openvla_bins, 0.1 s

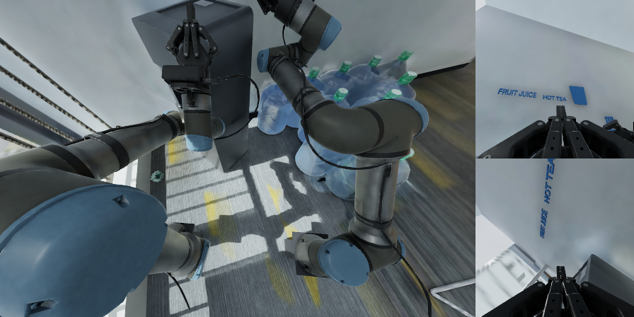R 41 -562 429, -84 -55 -5, 5 -16 99, 0. L -107 -336 312, 2 -95 -30, 100 3 -2, 0. Camera 1061, -4 -48 -87

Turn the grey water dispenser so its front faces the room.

127 137 124 150 133 129 0 123 134 124 137 122 134 0
